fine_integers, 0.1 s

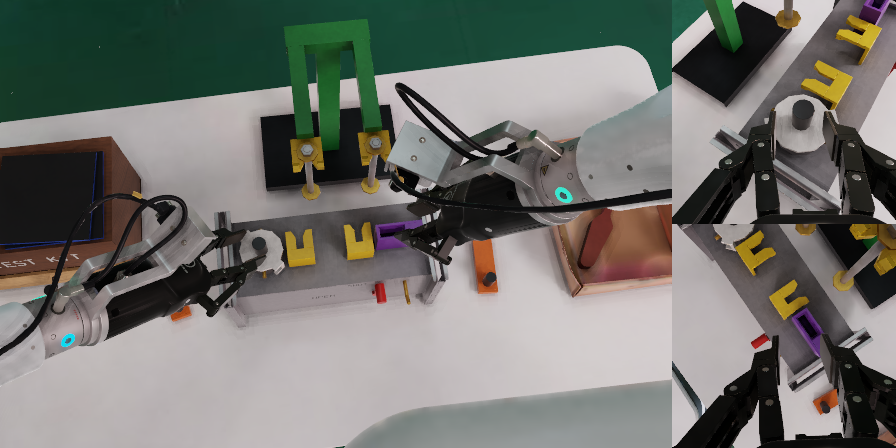R 505 -81 269, 21 37 -91, 87 -49 0, 33. L 518 121 180, 44 -62 -65, -82 -58 -1, 39. Camera 253 27 980, 34 -3 -94, -8 -100 0
50478,-8128,26931,-24771,-14458,-5519,3319,51798,12118,18000,22605,-11773,10511,3867

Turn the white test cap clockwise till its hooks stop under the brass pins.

50497,-8127,26938,-24780,-14466,-5533,3426,52228,10981,17284,22539,-11783,10514,3792
